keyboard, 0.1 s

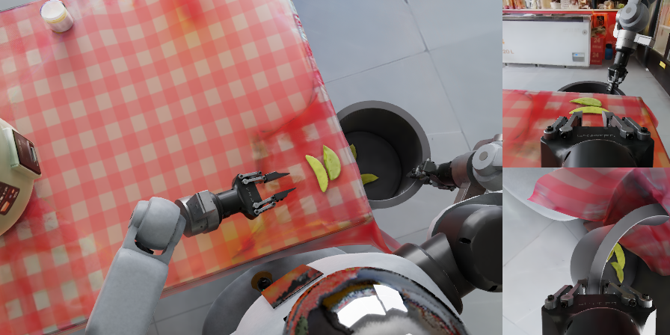R 377 1350 274, -32 94 13, -87 -34 36, 19. L 77 1197 234, 85 38 36, 39 0 -92, 32. Camera 1256, 0 98 22, 100 0 0

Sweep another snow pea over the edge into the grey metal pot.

R> x19 L> d6 f6 w3 x1
